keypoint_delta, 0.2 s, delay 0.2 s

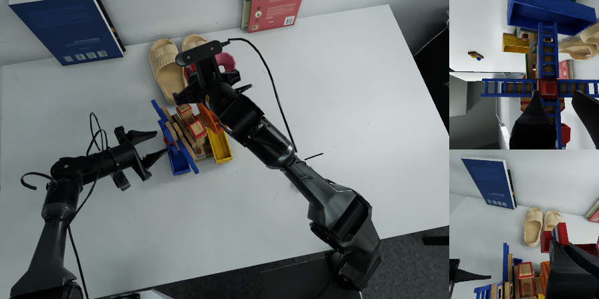R -60 598 352, -38 60 71, 90 5 43, 8. L -166 739 240, 71 50 50, -54 -6 84, 47. Camera 930, 0 96 29, 100 0 0

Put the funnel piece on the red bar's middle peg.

R492501459502519482486516479 L500500500497500504502501496
